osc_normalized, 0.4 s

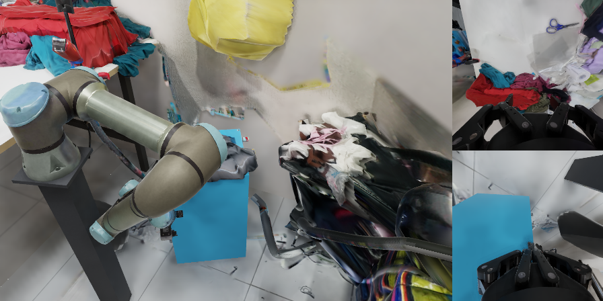R 190 -507 -434, 60 18 -78, -28 96 0, 0. L 374 323 426, 48 -2 -88, 3 100 -1, 87. Camera -635 -864 652, 75 11 -65, 13 -99 -1

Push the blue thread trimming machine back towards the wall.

[-0.036, -0.024, -0.007, 0.000, 0.000, 0.000, 1.00, 0.000, 0.000, 0.000, 0.000, 0.000, 0.000, -0.99]
